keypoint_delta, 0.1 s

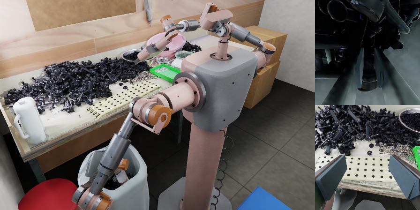R -99 495 1173, -59 65 48, 65 4 76, 59. L -196 1123 847, 13 92 37, -49 -26 83, 14. Camera 740, 0 56 83, 100 0 0

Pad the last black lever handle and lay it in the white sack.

R500500500497500496503500503 L499502500507504490494497513
